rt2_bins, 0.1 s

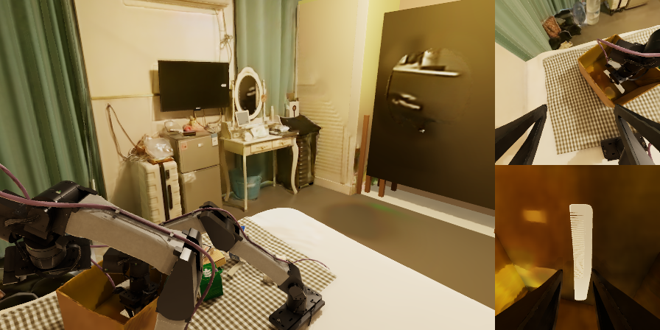R 317 146 35, -6 15 -99, 29 -94 -16, 38. L 230 340 362, 65 -6 -76, -25 -96 -13, 90. Camera -439 409 772, 68 -66 -32, -69 -72 0

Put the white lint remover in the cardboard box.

0 128 128 142 131 126 128 147 128 128 128 128 128 128 0
